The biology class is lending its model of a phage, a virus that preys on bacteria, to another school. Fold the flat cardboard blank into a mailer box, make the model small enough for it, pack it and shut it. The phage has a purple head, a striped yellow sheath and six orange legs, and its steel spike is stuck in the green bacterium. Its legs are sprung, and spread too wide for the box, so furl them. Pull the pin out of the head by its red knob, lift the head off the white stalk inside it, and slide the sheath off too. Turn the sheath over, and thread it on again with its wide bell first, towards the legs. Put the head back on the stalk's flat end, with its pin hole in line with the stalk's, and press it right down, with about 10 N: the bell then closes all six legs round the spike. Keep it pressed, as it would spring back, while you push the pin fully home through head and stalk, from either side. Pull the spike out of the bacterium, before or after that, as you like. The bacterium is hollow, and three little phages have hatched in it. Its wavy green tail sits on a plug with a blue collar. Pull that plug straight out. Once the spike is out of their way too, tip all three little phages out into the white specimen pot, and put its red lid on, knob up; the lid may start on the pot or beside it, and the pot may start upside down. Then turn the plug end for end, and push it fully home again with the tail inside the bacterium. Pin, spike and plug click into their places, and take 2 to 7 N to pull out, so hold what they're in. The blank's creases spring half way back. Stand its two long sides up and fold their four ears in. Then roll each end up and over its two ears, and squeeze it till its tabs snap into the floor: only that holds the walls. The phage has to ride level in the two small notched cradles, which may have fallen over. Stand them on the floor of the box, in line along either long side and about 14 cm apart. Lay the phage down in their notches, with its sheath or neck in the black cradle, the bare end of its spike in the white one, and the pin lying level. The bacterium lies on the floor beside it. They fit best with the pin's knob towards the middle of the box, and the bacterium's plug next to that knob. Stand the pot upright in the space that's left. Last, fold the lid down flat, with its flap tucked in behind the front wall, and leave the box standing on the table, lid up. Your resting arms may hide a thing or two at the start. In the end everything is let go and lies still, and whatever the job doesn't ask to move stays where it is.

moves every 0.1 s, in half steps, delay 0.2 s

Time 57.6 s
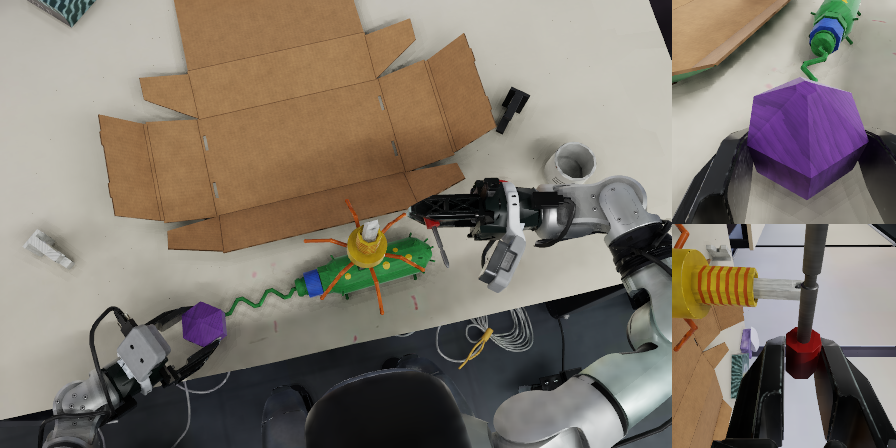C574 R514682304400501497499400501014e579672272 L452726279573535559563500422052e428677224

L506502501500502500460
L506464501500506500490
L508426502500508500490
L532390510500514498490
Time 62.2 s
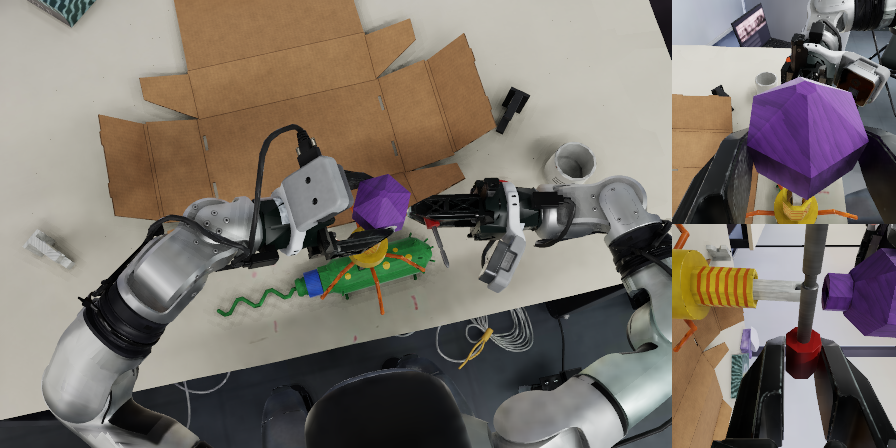C574 R514682304400501497499400501014e579672272 L507666301588539527530498405052e439660256

L495528503
L496532501
L496532501
L496530501
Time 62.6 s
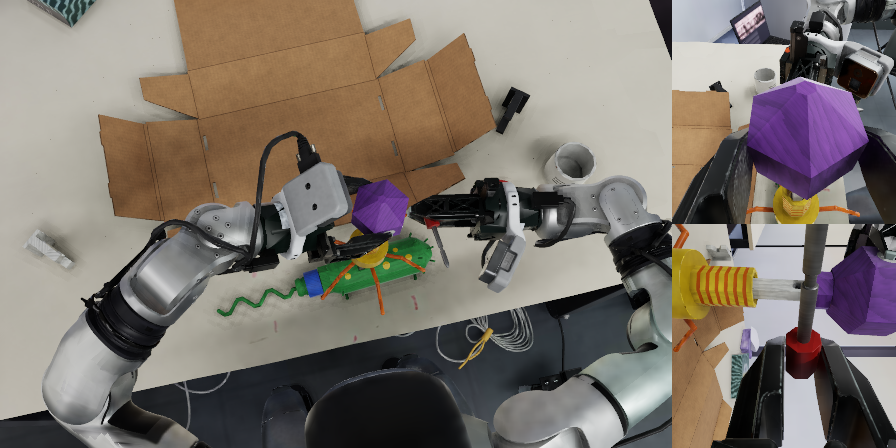C574 R514682304400501497499400501014e579672272 L507670301588538528531498405052e438662255

L498524501
L498522501
L496526501
L496526501
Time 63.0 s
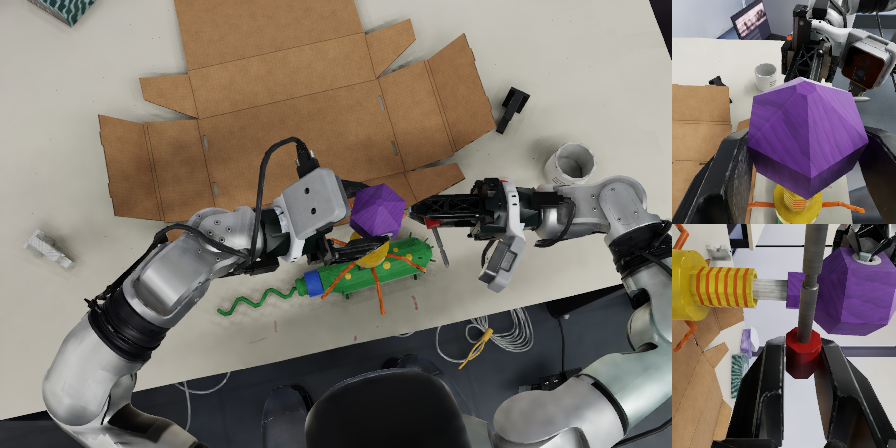C574 R514682304400501497499400501014e579672272 L506673301588539528531498405052e437663255

L496524501
L498516501
L498512500
L498510500
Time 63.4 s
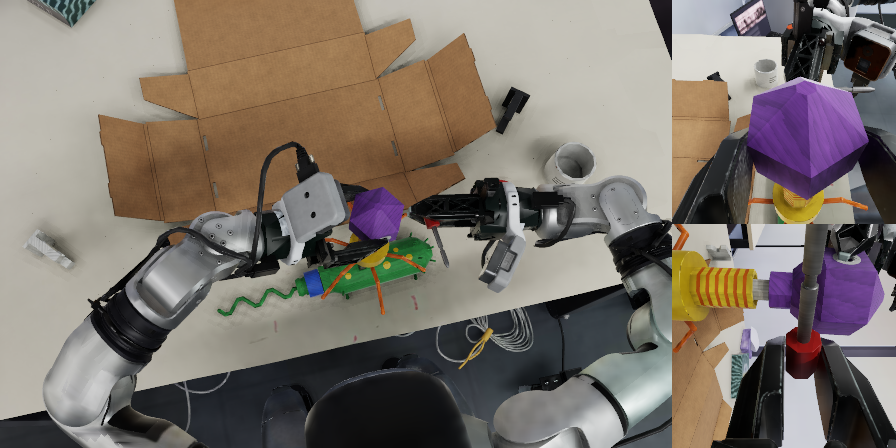C574 R514682304400501497499400501014e579672272 L506676301588539528531498405052e437665255

L498510500
L498508501
L498508500
L498506500
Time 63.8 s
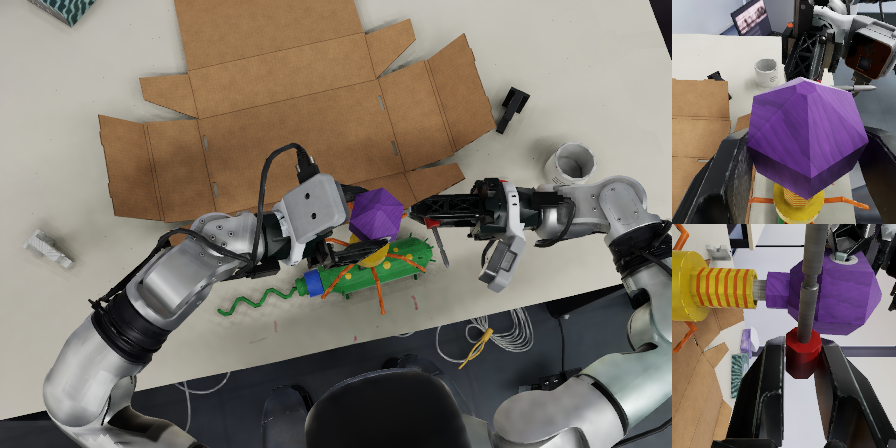C574 R514682304400501497499400501014e579672272 L506676301588539528531498405052e437665254

L498504500
hold
hold
hold
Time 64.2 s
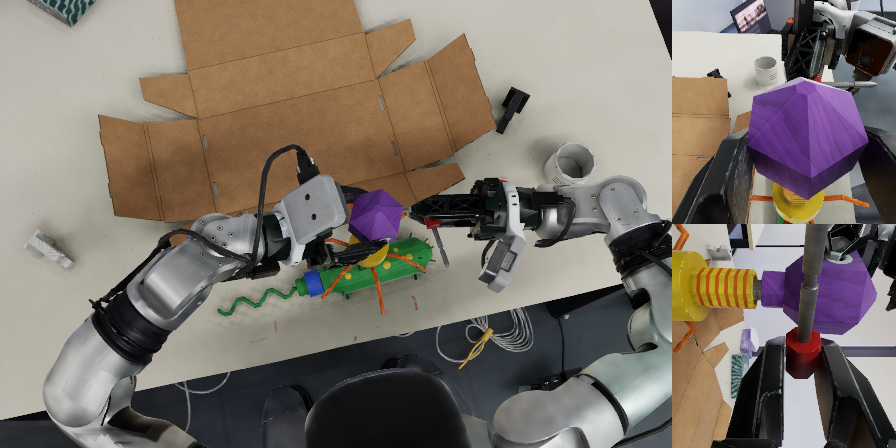C574 R514682304400501497499400501014e579672272 L506677301588539528531498405052e437665254

hold
L500502500500500500515
L500502500500500500514
L500500500500500500512
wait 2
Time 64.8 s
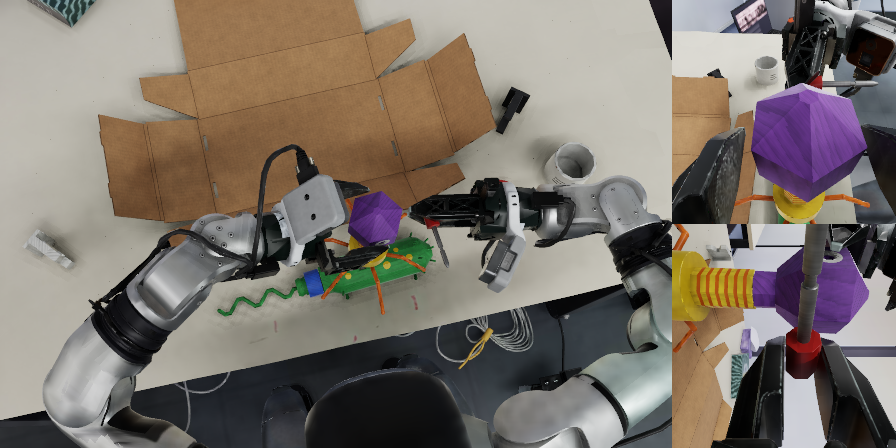C574 R514682304400501497499400501014e579672272 L506677301588539528531498405064e437665254

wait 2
L504482501504502493500
L507462504506502485500
L509444504509502480500
L511438505508502477500
L510456501506502483491
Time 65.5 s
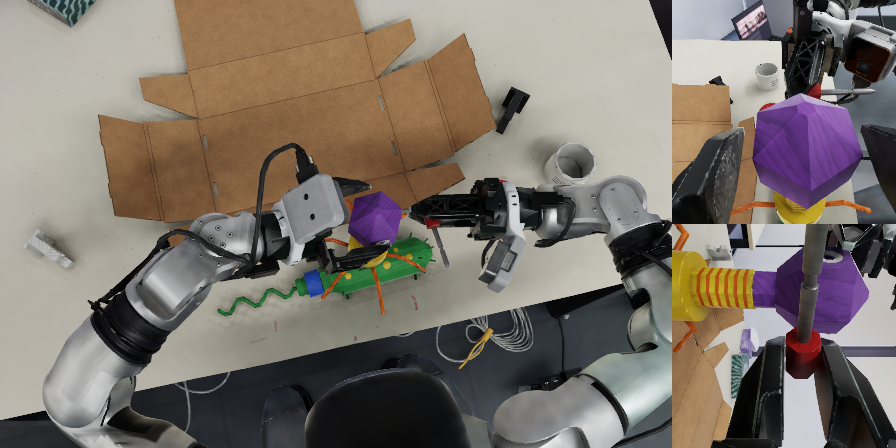C574 R514682304400501497499400501014e579672272 L506674301589536529531500405065e437665254

L506472500502502490491
L504486499501500494460
L502494499501500496463
L502498499500500498477
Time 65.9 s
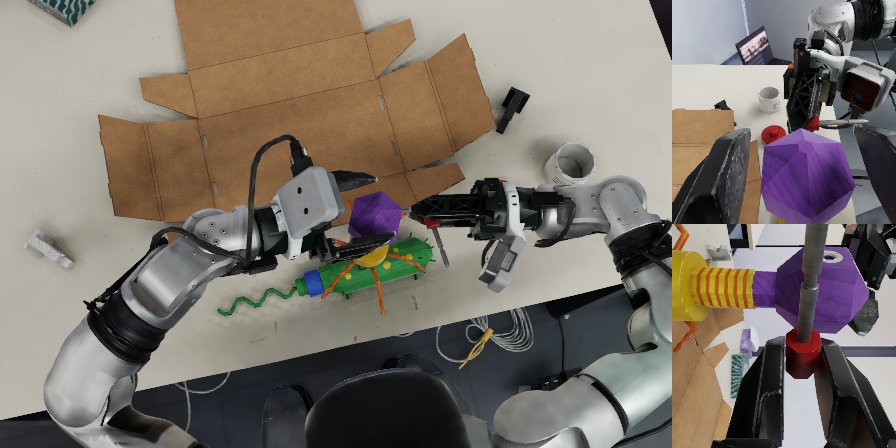C574 R514682304400501497499400501014e579672272 L507668302591528529530500405050e437665254

L502500499500502498495
L500510498
L500520500
L500526498
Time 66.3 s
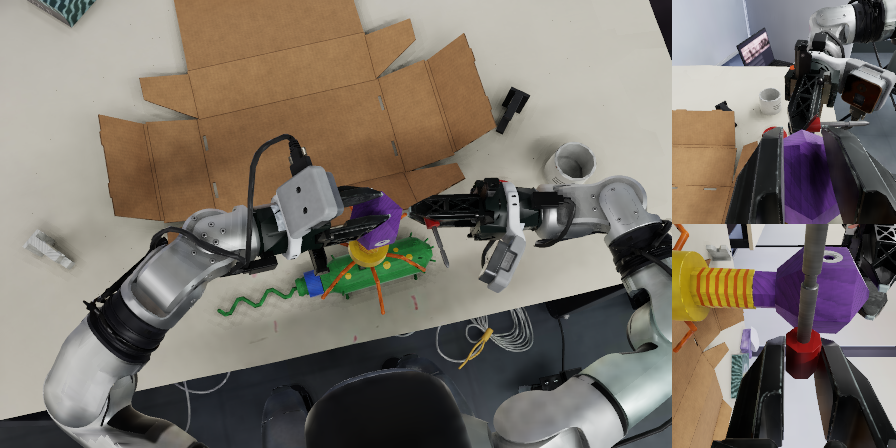C574 R514682304400501497499400501014e579672272 L507669302592527530531500405021e437666254

L500530498
L499536498
L499536498
L499540498495500505500
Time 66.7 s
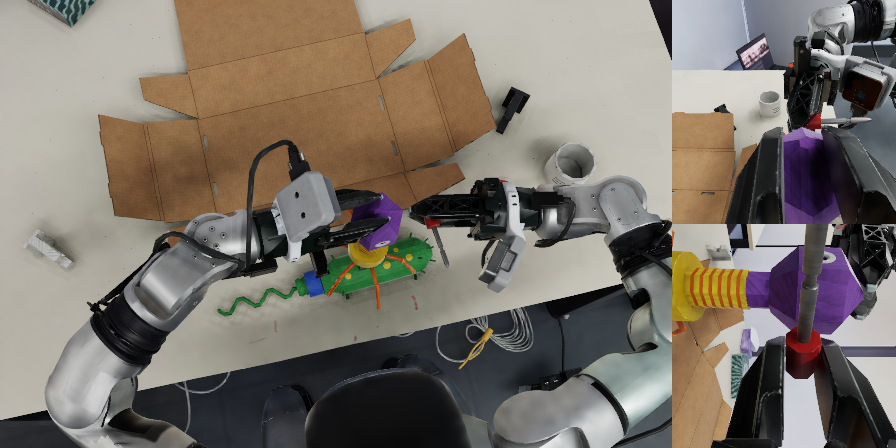C574 R514682304400501497499400501014e579672272 L508670302593524529530501405021e436668254

L499540498494500507500
L496542499492498506500
L496544499492498506500
L496540499492498506500
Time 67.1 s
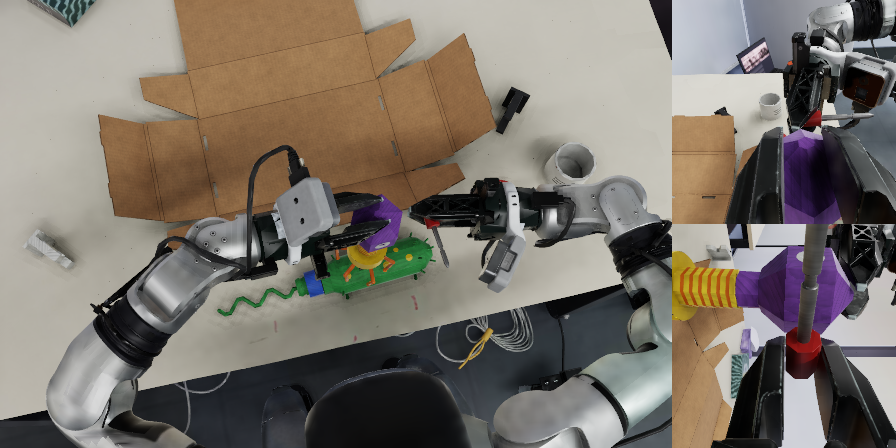C574 R514682304400501497499400501014e579672272 L508672302593522529530502405021e436670253

L496534499492498506500
L496534499492498508500
L496534499490498508500
L496534499490498508500
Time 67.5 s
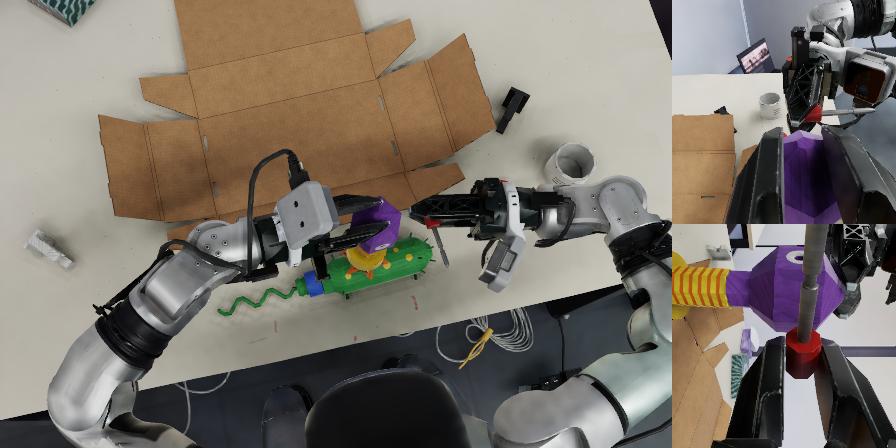C574 R514682304400501497499400501014e578672272 L508674302593521530530503405021e436671253

L496534499490498508500
L496534499490498508500
L496534499490498508500
L496534499490498508500
R493500529 L496534499490498508500
R485500558 L496534499490498508500
R482506578 L496534499490498508500
R488514581498502493490 L496534499490498508500
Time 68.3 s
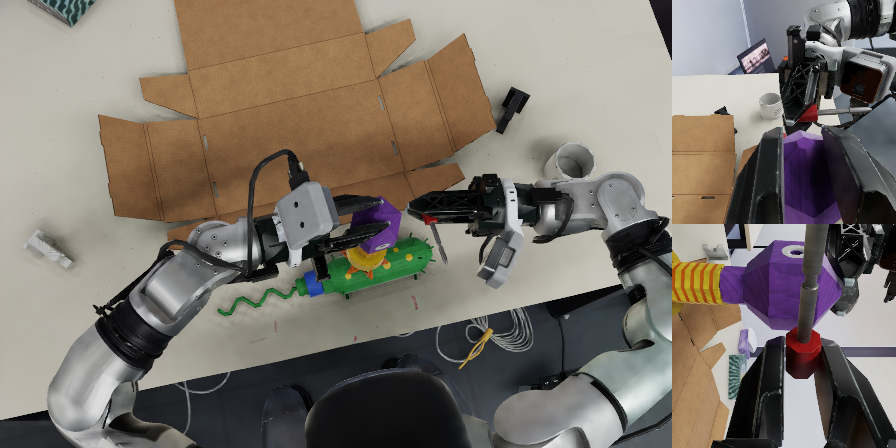C574 R512681307400499496501400500014e576673274 L508674302593521530530503405021e436671253

R487516575495504495490 L496534499490500508500
R488520571494506492490 L496534499490500508500
R478520552496508491490 L496534499490498508500
R466530535498506485490 L496534499490498508500
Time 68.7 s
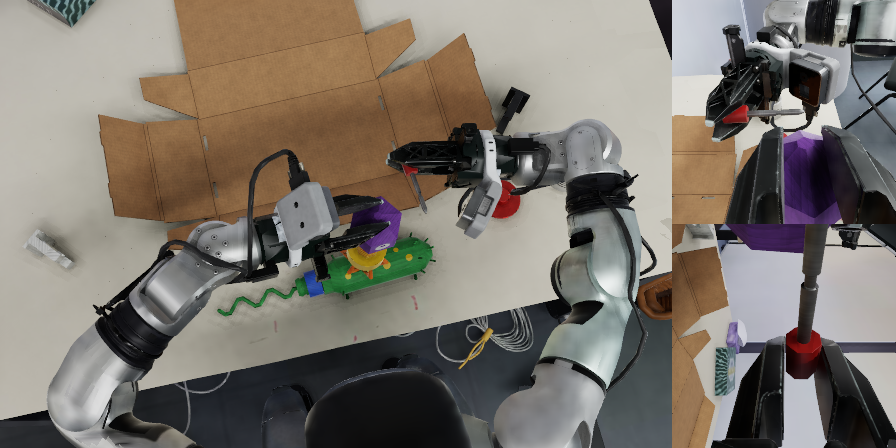C574 R507679320400495496505400499014e560673286 L508673302593521530530503405021e436671253

R461522515499502489490 L497534497490498508500
R460512504500500492490 L496534499490498508500
R469506500500498494490 L496534499490498508500
R472504497501496494490 L496534499488498507500
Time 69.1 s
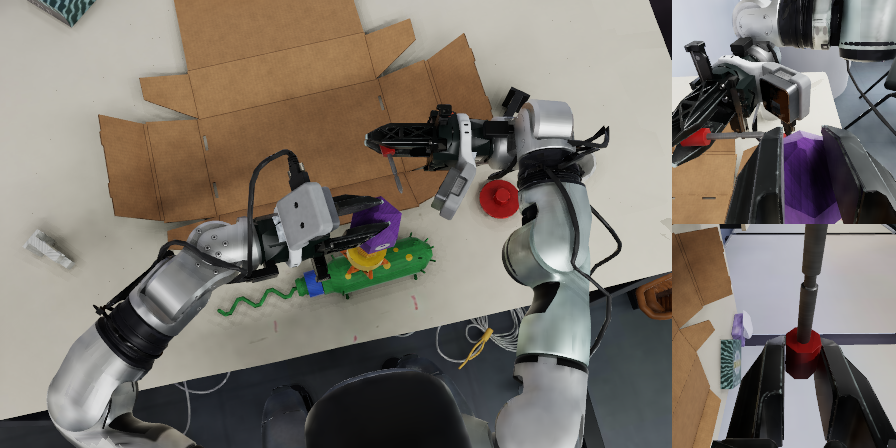C574 R501682325400499499501400501014e547669290 L508673302593521530530504405021e436671253

R472498495 L496534499488498507500
R472498495 L496534499488498507500
R476498496 L496534499488498507500
R482496498 L496534499488498507500
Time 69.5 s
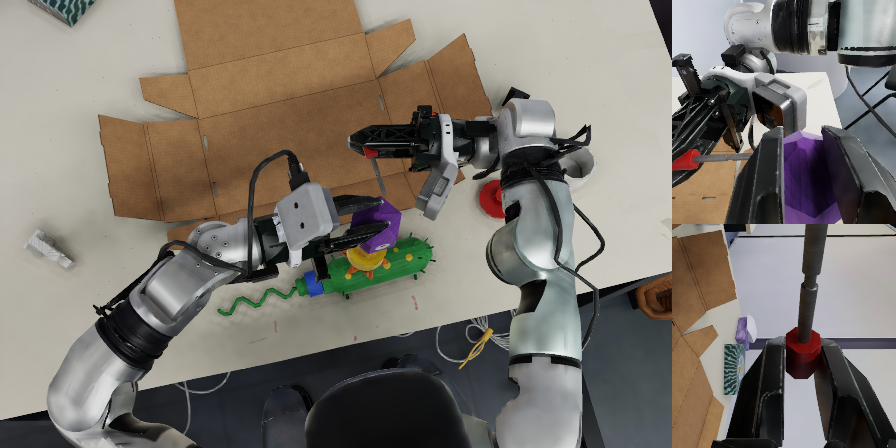C574 R496683325400501498499400502014e543669291 L508673302593521530530504405021e436671253

R483496496 L496534499488498507500
R481496495502496499490 L496534499488498507500
R477496492 L496534499488498507500
R479496493 L496534499488498507500
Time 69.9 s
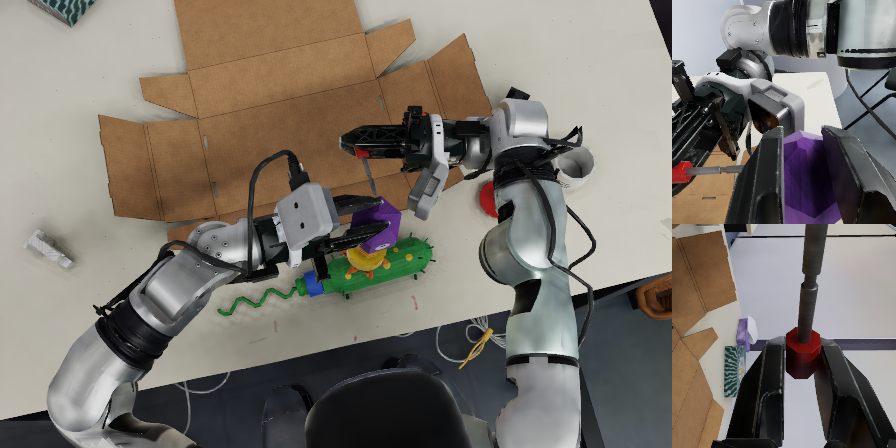C574 R494683325400501498499400502014e541669291 L508673302593521530530504405021e436671253

R486494497 L496534499488498507500
R493494496 L496534499488498507500
R493494496 L496534499488498507500
R493496496 L496534499488498507500
